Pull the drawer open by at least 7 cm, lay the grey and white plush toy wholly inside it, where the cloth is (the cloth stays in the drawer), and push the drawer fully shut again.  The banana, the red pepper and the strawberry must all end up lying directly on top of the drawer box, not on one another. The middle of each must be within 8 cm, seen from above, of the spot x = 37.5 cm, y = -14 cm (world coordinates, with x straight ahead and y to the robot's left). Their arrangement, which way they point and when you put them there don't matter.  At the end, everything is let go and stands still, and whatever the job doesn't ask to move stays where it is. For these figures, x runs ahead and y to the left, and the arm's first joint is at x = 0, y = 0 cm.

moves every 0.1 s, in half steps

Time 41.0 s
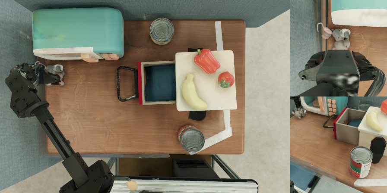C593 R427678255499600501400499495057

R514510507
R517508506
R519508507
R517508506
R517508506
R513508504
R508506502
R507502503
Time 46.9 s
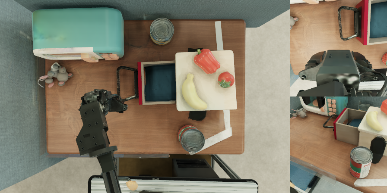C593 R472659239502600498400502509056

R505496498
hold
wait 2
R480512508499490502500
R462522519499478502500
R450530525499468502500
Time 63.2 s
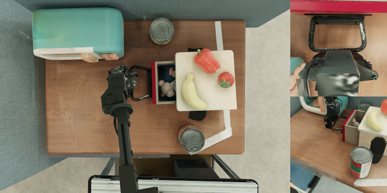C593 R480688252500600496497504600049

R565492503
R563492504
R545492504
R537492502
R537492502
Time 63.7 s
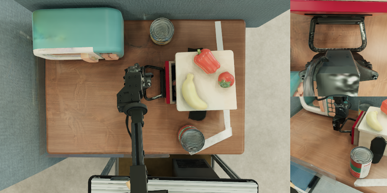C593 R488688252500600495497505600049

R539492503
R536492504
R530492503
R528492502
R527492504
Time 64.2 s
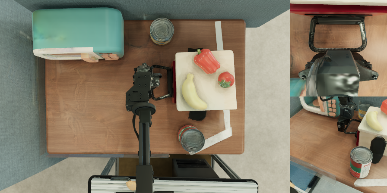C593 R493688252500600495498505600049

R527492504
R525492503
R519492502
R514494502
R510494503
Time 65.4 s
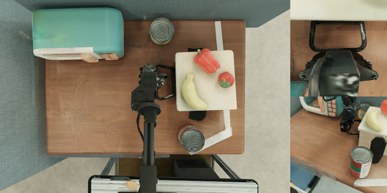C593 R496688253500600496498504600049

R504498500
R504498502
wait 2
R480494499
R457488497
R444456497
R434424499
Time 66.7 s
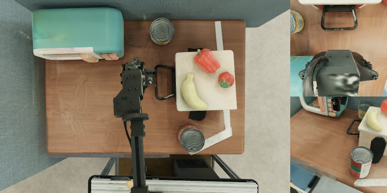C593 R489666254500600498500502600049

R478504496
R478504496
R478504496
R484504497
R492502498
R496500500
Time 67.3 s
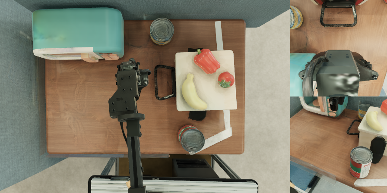C593 R486666253500600498498502600049

hold
hold
hold
hold
hold
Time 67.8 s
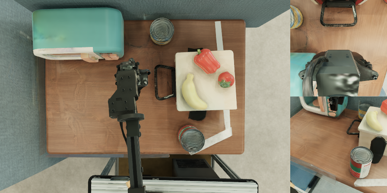C593 R486666253500600497498503600049

hold
hold
hold
hold
hold
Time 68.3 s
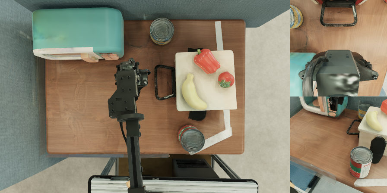C593 R486666253500600498498502600049

hold
hold
hold
hold
hold
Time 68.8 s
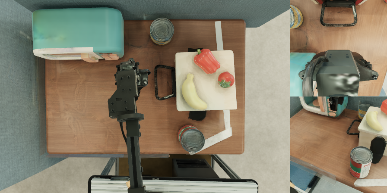C593 R486666253500600498498502600049

done
